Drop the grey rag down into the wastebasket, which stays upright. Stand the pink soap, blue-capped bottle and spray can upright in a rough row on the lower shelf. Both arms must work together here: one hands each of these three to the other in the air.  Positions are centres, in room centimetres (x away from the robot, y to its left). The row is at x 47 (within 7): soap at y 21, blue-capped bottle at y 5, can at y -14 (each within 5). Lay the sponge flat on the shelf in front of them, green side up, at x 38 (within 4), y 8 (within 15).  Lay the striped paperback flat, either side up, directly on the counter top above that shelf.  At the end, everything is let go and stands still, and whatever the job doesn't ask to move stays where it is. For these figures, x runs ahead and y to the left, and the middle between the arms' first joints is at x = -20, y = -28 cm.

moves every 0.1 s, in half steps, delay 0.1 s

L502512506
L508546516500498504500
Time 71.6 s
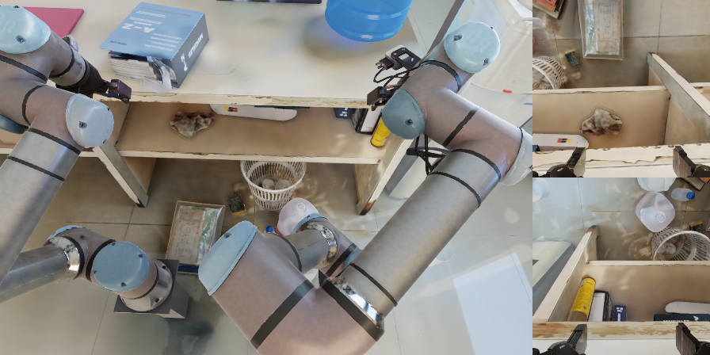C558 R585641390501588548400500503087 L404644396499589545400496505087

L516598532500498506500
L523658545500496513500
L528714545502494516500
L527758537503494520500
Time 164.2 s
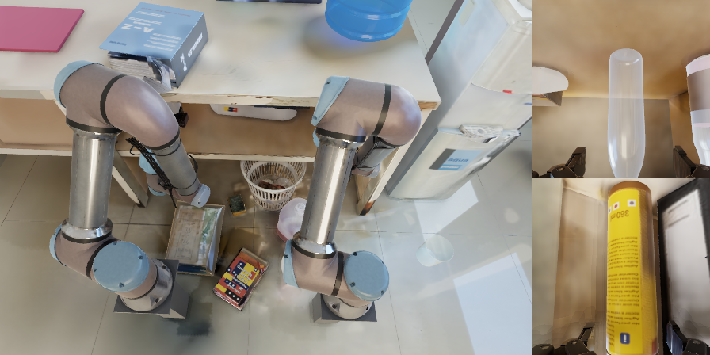C558 R621703444586517549451500587073 L415709455493524597400500493087

R511502507
R508502505
R508502505
R508502504
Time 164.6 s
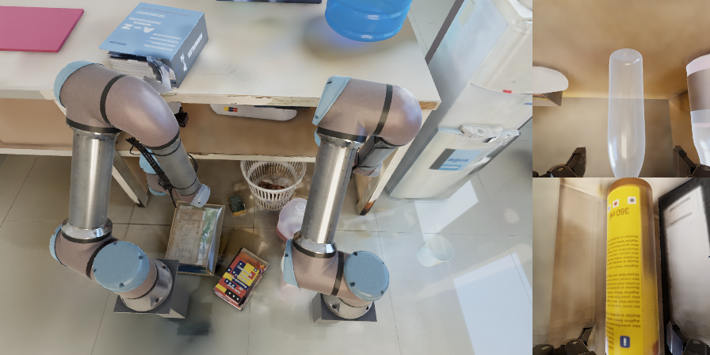C558 R622704445586517549451500587073 L415709455493524597400500493087

R508502504
R508502504
R508502504
R508502504
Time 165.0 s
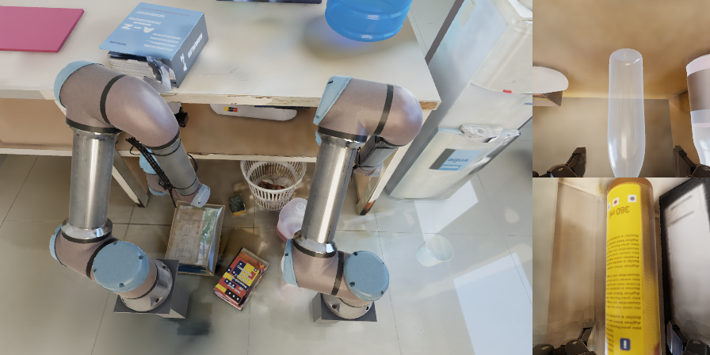C558 R623704445586517549451500587073 L415709455493524597400500493087

R508502504
R508502504
R506502504
R506502504
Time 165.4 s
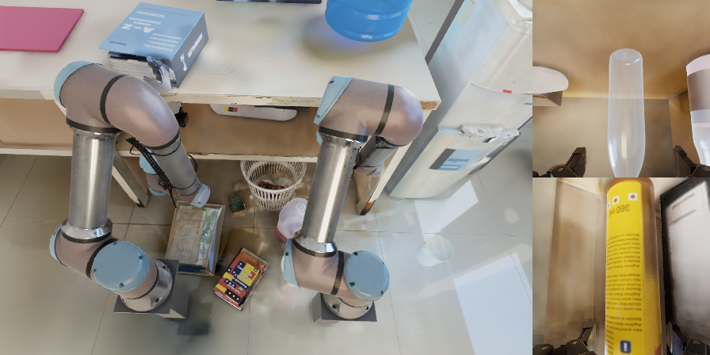C558 R624704445586517549451500587073 L415709455493524597400500493087

R503502503
hold
hold
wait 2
R500500500500502500460
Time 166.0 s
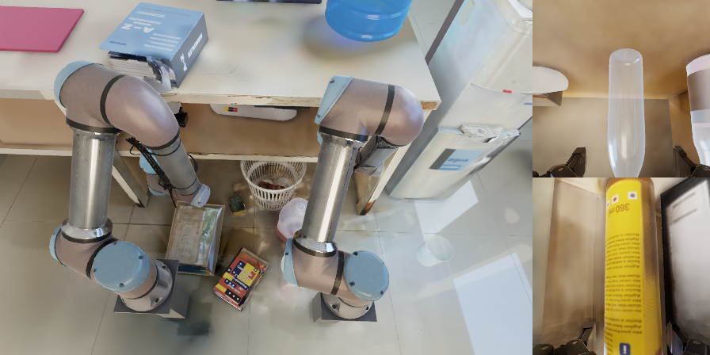C558 R624704446586517549451500587073 L415709455493524597400500493087

R499500498500502500460
R499500498500502500460
hold
R497500499500500500460
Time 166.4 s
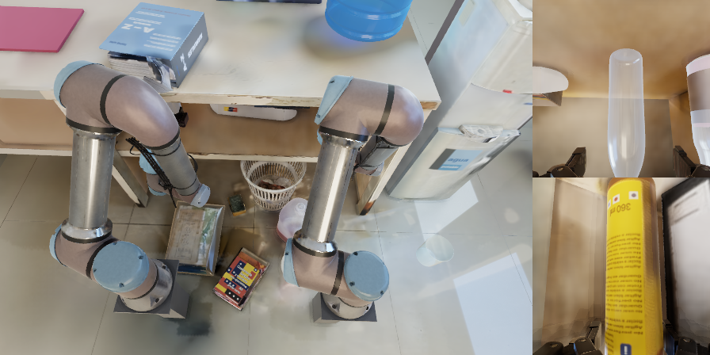C558 R625704446586517548451500587060 L415709455493524597400500493087

R498500501500500500460
R498500501500498500460
R500500500500498500460
R492494495
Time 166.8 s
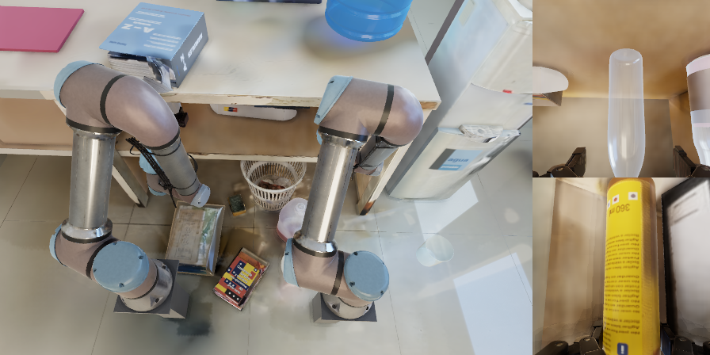C558 R624704446586517548451500587057 L415709455493524597400500493087

R484490491
R478486487
R474484486
R475482484
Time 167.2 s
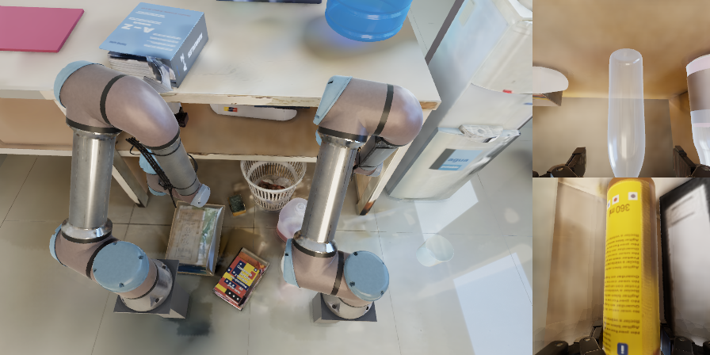C558 R623704445586517549451500587057 L415709455493524597400500493087

R475482486
R480484486
R481484488
R483486489
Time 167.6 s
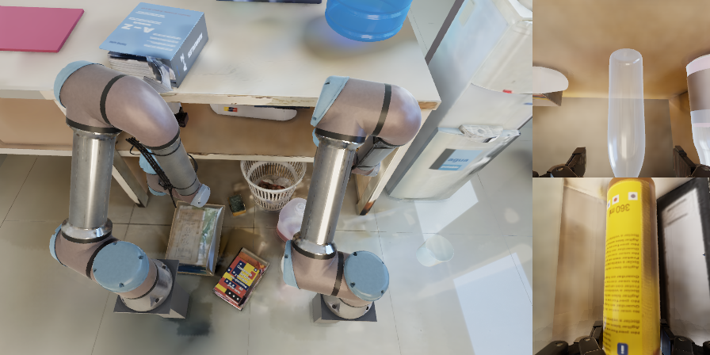C558 R620702443586517549451500587057 L415709455493524597400500493087

R485486489
R486488490
R488488490
R488490492
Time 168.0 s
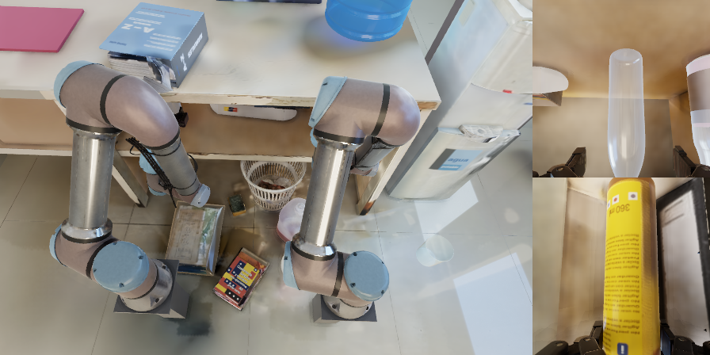C558 R618701442586517549451500587057 L415709455493524597400500493087

R489490493
R491490493
R492490495
R492490495
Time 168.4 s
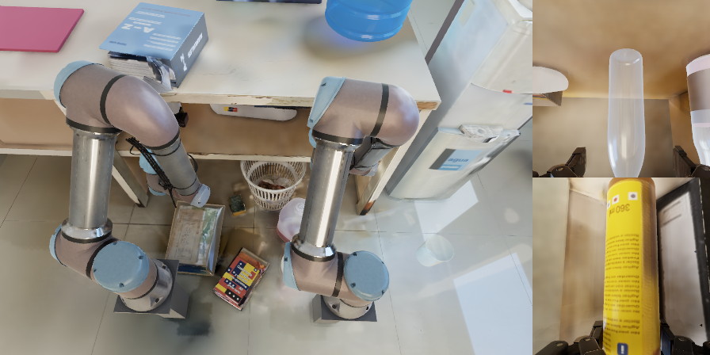C558 R616700442586517549451500587057 L415709455493524597400500493087

R493492494
R493492494
R493492494
R494492496
